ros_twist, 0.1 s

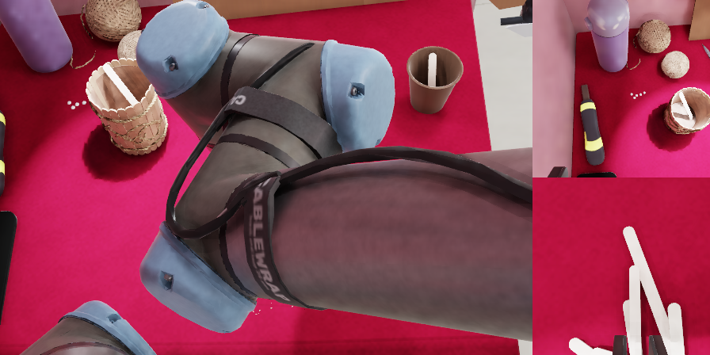R 327 9 50, -2 -34 -94, -100 6 0, 16. L 370 364 409, 45 -1 -89, 3 -100 3, 88. Camera -1 -2 700, 50 9 -86, 5 -100 -8

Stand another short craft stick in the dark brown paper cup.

right_twist: {linear: {x: 0.000, y: 0.004, z: -0.055}, angular: {x: 0.00, y: 0.00, z: 0.00}}
right_gripper: {position: 0.016}
left_twist: {linear: {x: 0.000, y: 0.000, z: 0.000}, angular: {x: 0.00, y: 0.00, z: 0.00}}
left_gripper: {position: 0.088}
